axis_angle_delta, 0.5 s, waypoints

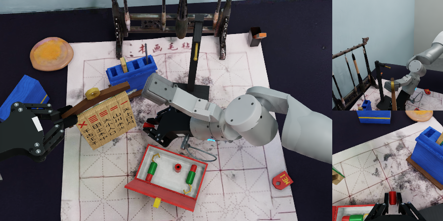R 471 67 55, 29 66 -69, 91 -41 -1, 14. L 391 180 307, 44 -87 -21, -89 -45 -1, 8. Camera 164 52 808, 41 -3 -91, -6 -100 0

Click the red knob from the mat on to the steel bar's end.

right position: -3.2 -3.8 5.0; rotation: 0.01 -0.03 1.00 12.2; gripper: 0.0
left position: 1.2 2.4 -1.5; rotation: 0.06 0.04 -1.00 8.7; gripper: 0.0
